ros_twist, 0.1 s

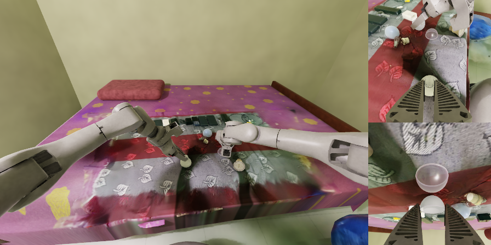R 740 -211 40, 72 -14 -68, 19 98 0, 60. L 585 25 54, 22 -52 -82, -92 -39 0, 24. Base. Camera 44 24 615, 84 0 -54, 0 -100 0

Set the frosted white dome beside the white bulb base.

right_twist: {linear: {x: -0.012, y: 0.004, z: 0.110}, angular: {x: 0.00, y: 0.00, z: 0.00}}
right_gripper: {position: 0.057}
left_twist: {linear: {x: 0.000, y: 0.000, z: 0.000}, angular: {x: 0.00, y: 0.00, z: 0.00}}
left_gripper: {position: 0.020}
cmd_vel: {linear: {x: 0.000, y: 0.000}, angular: {z: 0.00}}
